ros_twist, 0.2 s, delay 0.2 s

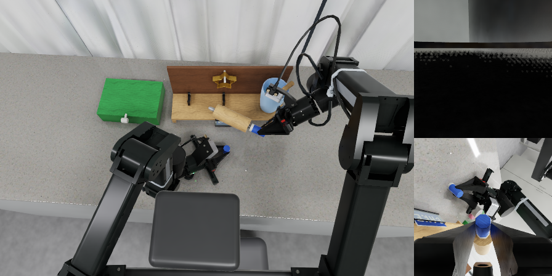R 370 -148 169, -24 80 -55, -64 29 71, 20. L 363 -54 27, 43 -88 -21, 90 44 0, 19. Camera 90 -10 814, 37 2 -93, 0 -100 -2

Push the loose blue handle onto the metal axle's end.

right_twist: {linear: {x: 0.000, y: 0.000, z: 0.000}, angular: {x: 0.00, y: 0.00, z: 0.00}}
right_gripper: {position: 0.005}
left_twist: {linear: {x: 0.021, y: 0.035, z: 0.114}, angular: {x: -0.12, y: 0.42, z: 0.18}}
left_gripper: {position: 0.006}
